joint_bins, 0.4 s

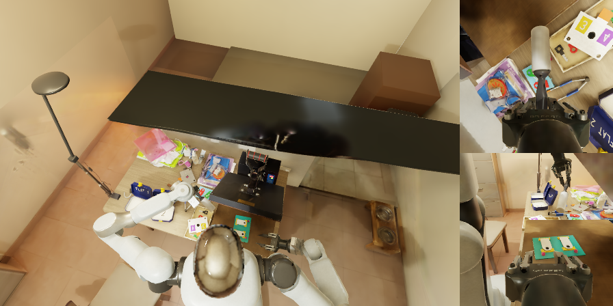R joints -134 42 63 125 25 7 -57, 192 -198 174, 30 81 -49, 94 -35 1, 41. L joints 6 -33 41 -120 33 14 78, 468 159 199, 41 -10 -91, -57 75 -34, 24. Camera -101 -20 1455, 56 -2 -83, -2 -100 1

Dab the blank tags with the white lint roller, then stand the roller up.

128 128 128 128 128 128 128 104 117 128 146 137 160 124 129 0
